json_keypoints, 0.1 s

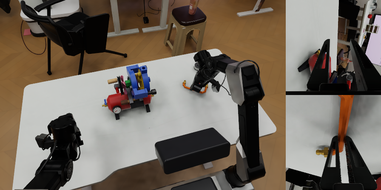R 444 -300 17, 22 18 -96, -78 62 -6, 10. L 341 285 170, 88 11 -46, 46 -2 89, 28. Camera -51 109 805, 55 -16 -82, -27 -96 0
{"right": {"points": [418.6, -320.6, 132.2, 456.0, -308.8, 17.8, 432.8, -290.4, 16.0]}, "left": {"points": [235.0, 271.9, 225.6, 351.8, 284.9, 191.6, 329.6, 285.8, 149.3]}}

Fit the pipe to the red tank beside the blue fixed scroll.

{"right": {"points": [419.0, -319.3, 152.0, 454.0, -304.8, 37.7, 438.1, -292.7, 36.1]}, "left": {"points": [235.0, 272.0, 225.5, 352.0, 284.9, 191.9, 329.5, 285.7, 149.0]}}
